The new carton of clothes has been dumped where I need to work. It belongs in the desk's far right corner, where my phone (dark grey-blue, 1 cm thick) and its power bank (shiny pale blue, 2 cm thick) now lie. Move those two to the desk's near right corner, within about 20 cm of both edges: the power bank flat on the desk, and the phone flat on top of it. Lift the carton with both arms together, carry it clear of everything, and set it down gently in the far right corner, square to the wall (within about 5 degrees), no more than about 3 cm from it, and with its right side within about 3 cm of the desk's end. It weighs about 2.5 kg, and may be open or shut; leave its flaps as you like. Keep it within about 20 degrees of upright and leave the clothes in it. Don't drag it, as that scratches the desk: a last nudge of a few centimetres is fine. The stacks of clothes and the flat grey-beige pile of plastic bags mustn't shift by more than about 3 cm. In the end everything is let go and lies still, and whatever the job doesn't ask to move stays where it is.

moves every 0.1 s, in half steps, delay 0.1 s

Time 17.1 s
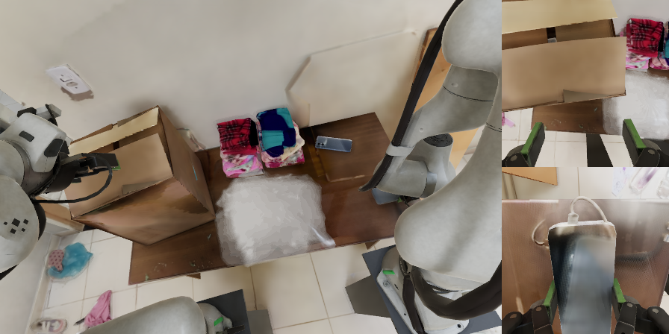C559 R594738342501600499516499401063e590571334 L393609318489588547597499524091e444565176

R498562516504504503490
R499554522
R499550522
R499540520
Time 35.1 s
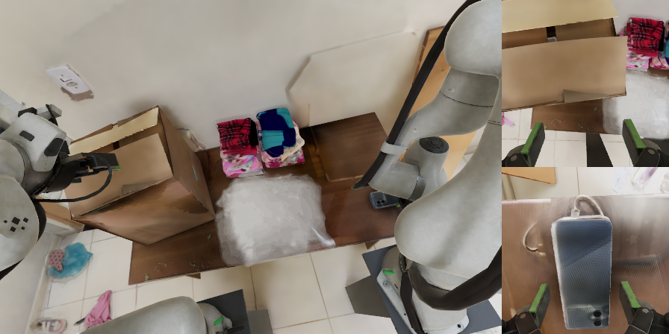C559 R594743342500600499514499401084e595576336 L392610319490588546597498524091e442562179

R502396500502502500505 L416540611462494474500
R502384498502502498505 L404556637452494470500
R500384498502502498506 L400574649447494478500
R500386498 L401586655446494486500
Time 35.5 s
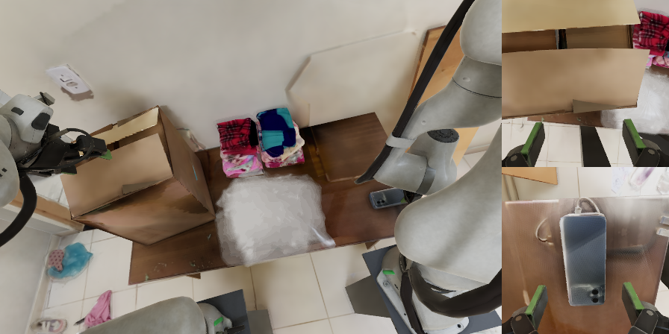C559 R594731342499600499514499401089e591563327 L381615329497595532595493530091e434547200

R500400500 L416584641451496492500
R504414501 L429574621456496497500
R506434503 L448552589466496499500
R505452505 L460530561474496500500
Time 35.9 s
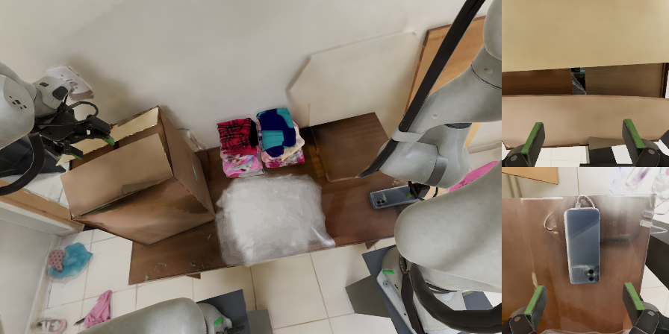C559 R593717341499600499515499401090e585550312 L369628348500600509594497533091e422538235

R505470507 L476508535484496502500
R505484507 L488496514490496500500
R507494509 L495490503494498501500
R508498511 L498490498
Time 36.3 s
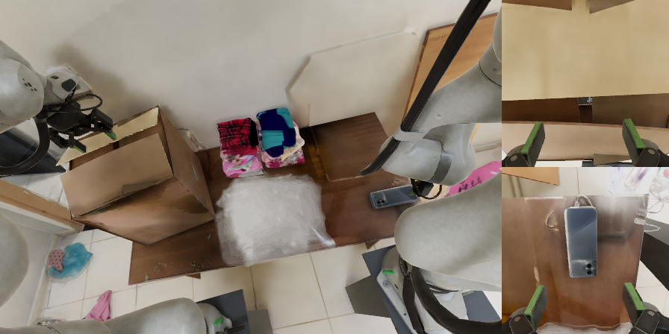C559 R593712341500600499515499401090e582546305 L365632354501600501594499534091e418539249

R508498513 L501492496
R508498513 L501494496
R508498513 L498496498
R506498515
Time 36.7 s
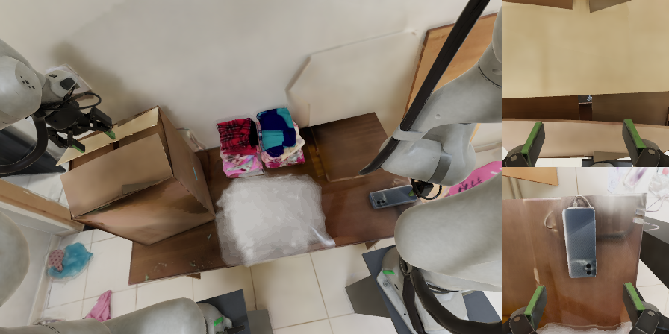C559 R593712340500600499513499401090e582546305 L365631354501600500594499534091e418539249

R506498513
R504498511
R505500505
hold
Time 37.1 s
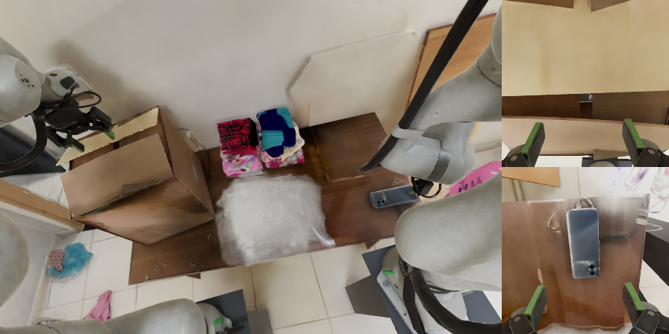C559 R594712342500600500513500401090e582546305 L365631354500600500594500535091e418540249

hold
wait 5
L500518502
L499534504
L499550504
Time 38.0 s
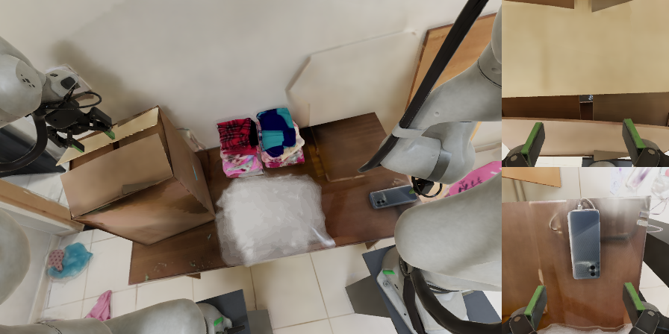C559 R594712342500600500513500401090e582546305 L365631354500600499594500535091e418540250

L499560506
L502564502
L502562498
L505556495
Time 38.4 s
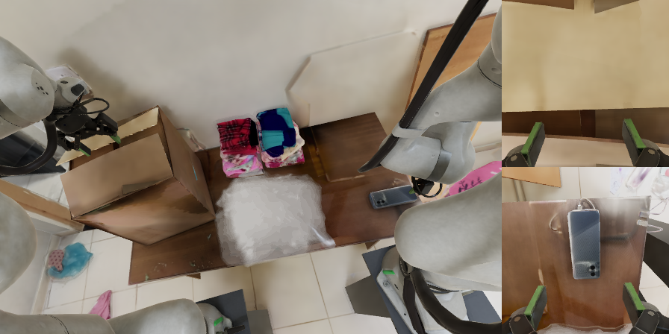C559 R594712342500600500513500401090e582546305 L364639355500600498594501535091e417541253

L507550491
L511534483
L514518476
L515492468
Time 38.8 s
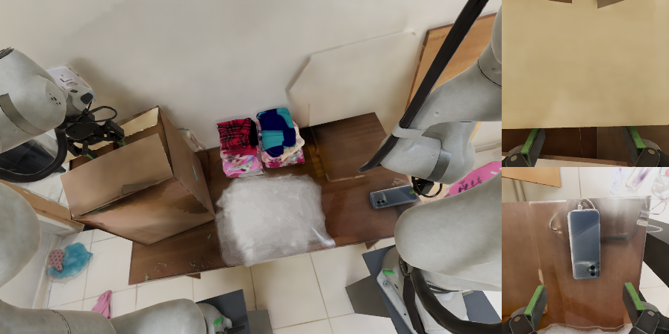C559 R594712342500600500513500401090e582546305 L364645354500600497594501535091e416541255

L518472464506500499500
L521454455506500501500
L525442445
L531432428
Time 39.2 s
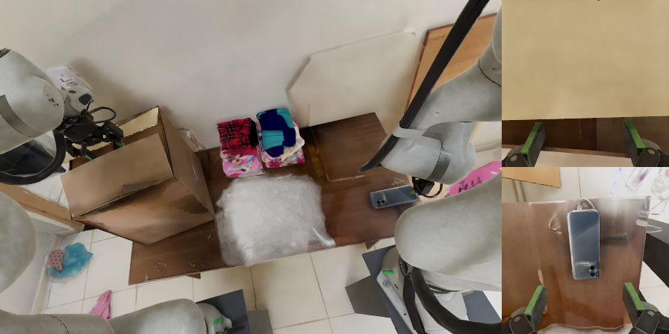C559 R594712342500600500513500401090e582546305 L364643353500600498594501535091e417540252

L537426415
L547428394
L553434377
L562448358
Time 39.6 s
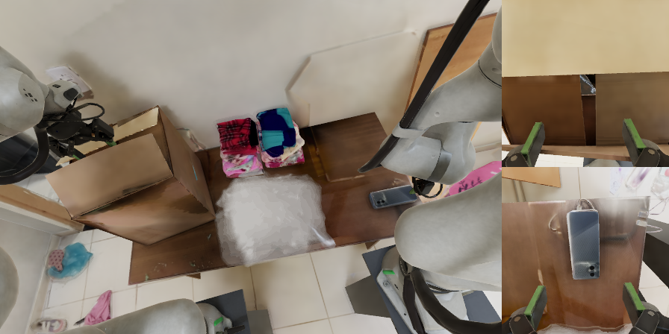C559 R594712342500600500513500401090e582546305 L367632344499600498594501534091e420538241

L566458344
L568488334
L569512328506498499500
L565554340506498501500
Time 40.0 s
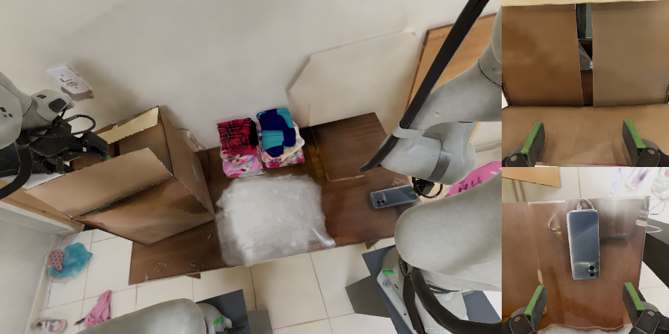C559 R594712342500600500513500401090e582546305 L374625326501600497594501535091e426539222

L561584352508500501500
L550608386508500503500
L539620417508500503500
L526604447508500503500
